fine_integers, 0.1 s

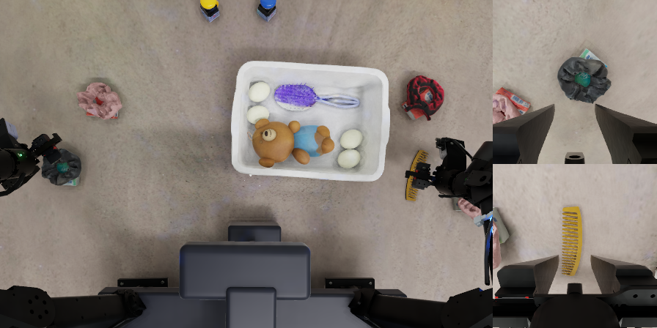R 292 -443 59, 9 -2 -100, 21 98 0, 46. L 324 459 121, 8 5 -100, -59 81 -1, 52. Camera 304 16 853, 2 -1 -100, 1 -100 2
29247,-44335,5941,3220,30341,-189,4598,32368,45912,12086,-9448,29030,317,5212

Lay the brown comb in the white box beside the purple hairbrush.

28930,-44899,3893,3865,30328,-226,5784,32348,45921,12086,-9458,29020,316,5346
